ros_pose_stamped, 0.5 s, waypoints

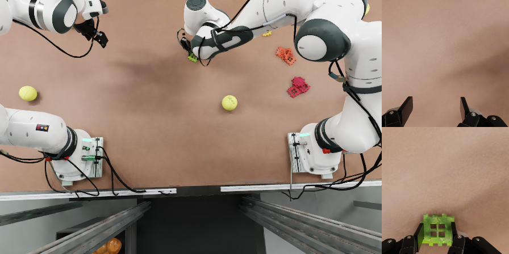R 426 -9 10, 0 0 -100, -53 -85 0, 44. L 420 409 152, 0 0 -100, -50 -87 0, 72. Camera -168 23 1052, 22 -1 -97, -3 -100 0
right_pose: {position: {x: 0.4264, y: -0.0094, z: 0.0105}, orientation: {x: 0.962, y: -0.273, z: -0.001, w: 0.000}}
right_gripper: {position: 0.0438}
left_pose: {position: {x: 0.4198, y: 0.4092, z: 0.1523}, orientation: {x: -0.966, y: 0.259, z: -0.001, w: 0.001}}
left_gripper: {position: 0.0724}

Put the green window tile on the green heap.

right_pose: {position: {x: 0.4253, y: -0.0346, z: 0.0618}, orientation: {x: 0.962, y: -0.273, z: 0.001, w: 0.000}}
right_gripper: {position: 0.0038}
left_pose: {position: {x: 0.4198, y: 0.4092, z: 0.1522}, orientation: {x: -0.964, y: 0.265, z: -0.002, w: 0.001}}
left_gripper: {position: 0.0723}
